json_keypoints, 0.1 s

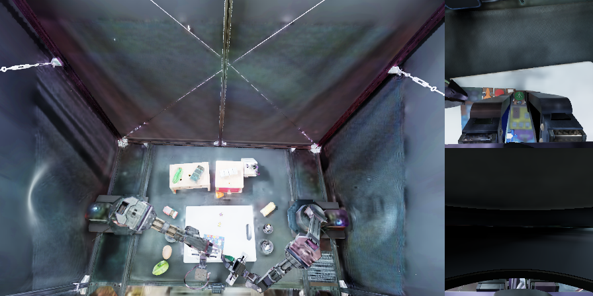R -189 -23 20, 53 78 -34, -83 56 -1, 0. L -185 58 29, -16 0 -99, 9 100 -1, 11. Camera -205 19 1252, 44 -2 -90, 2 -100 4
{"right": {"points": [-252.0, -116.3, 61.5, -180.6, -28.5, 20.3, -197.2, -17.4, 20.1]}, "left": {"points": [-166.4, 57.2, 147.3, -184.1, 73.0, 28.7, -186.7, 42.0, 29.0]}}

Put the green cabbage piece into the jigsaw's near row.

{"right": {"points": [-251.1, -117.6, 59.0, -179.4, -30.7, 16.5, -195.9, -19.5, 16.2]}, "left": {"points": [-165.9, 59.3, 143.5, -183.6, 73.5, 24.9, -185.8, 47.5, 25.0]}}
